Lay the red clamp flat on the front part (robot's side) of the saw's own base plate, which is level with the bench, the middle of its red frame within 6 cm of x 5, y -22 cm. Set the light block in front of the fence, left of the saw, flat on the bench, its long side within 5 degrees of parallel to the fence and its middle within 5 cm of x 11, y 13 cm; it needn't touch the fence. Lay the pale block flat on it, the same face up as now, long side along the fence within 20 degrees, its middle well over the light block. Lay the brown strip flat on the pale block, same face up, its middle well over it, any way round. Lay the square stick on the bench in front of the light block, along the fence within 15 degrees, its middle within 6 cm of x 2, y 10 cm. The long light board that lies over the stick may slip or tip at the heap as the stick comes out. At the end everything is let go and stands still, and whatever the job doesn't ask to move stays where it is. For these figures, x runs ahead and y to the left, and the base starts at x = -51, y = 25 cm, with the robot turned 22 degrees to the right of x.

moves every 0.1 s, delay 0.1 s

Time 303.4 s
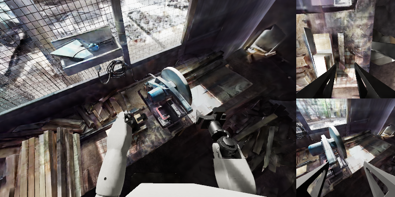C557 R577649325500535594600501500089e571643166 L477701317517598507545499411046e462652205 E500558

L497499499e493500498
Le494500501
hold
L497499502
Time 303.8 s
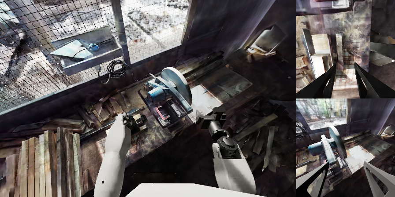C557 R577649325500535594600501500089e571643166 L478701315519598508545498411046e461651203 E500558

L498498502
L499499501
hold
hold
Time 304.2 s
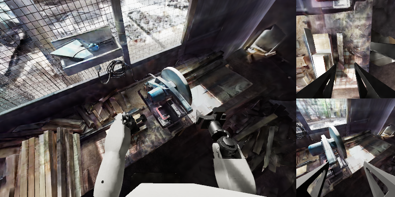C557 R577649325500535594600501500089e571643166 L477700316519598508545499411046e460651203 E500558

hold
hold
hold
hold
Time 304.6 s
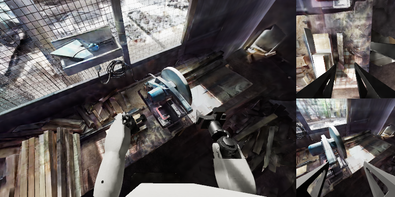C557 R577649325500535594600501500089e571643166 L477700316519598508545499411046e460651203 E500558

hold
hold
hold
hold
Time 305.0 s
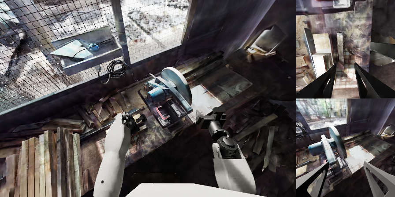C557 R577649325500535594600501500089e571643166 L477700316519598508545499411046e460651203 E500558

hold
hold
hold
hold
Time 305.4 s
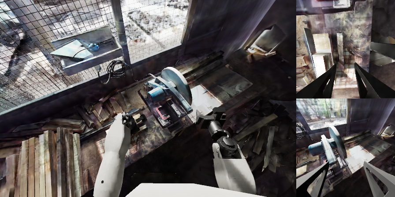C557 R577649325500535594600501500089e571643166 L477700316519598508545499411046e460651203 E500558

done
